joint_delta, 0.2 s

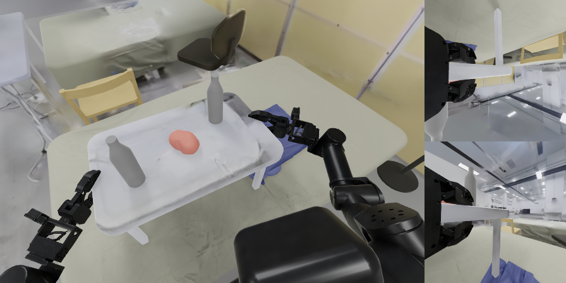R joints -29 -31 -21 -57 -113 73 -8, 596 -318 343, 75 65 -4, -3 -3 -100, 41. L joints -34 35 12 -51 110 72 -1, 606 321 339, 74 -67 -4, 3 -3 100, 42. Camera 108 117 999, 55 -28 -79, -45 -89 0

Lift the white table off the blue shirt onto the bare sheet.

R495502494495492502512459 L489501504503508509486458
